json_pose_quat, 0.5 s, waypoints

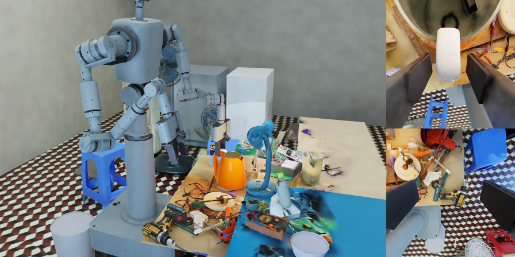R 383 -407 393, 25 2 -97, -2 -100 -3, 88. L 418 104 207, 0 1 -100, -21 -98 -1, 48. Camera 913 -1675 1017, -32 88 -34, 94 34 0
{"right": {"position": [0.383, -0.407, 0.393], "rotation": [0.011, -0.992, 0.011, -0.128], "gripper": 0.088}, "left": {"position": [0.418, 0.104, 0.207], "rotation": [0.004, -0.994, 0.108, -0.001], "gripper": 0.048}}

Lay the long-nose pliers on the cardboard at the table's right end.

{"right": {"position": [0.384, -0.409, 0.394]}, "left": {"position": [0.418, 0.111, 0.251]}}
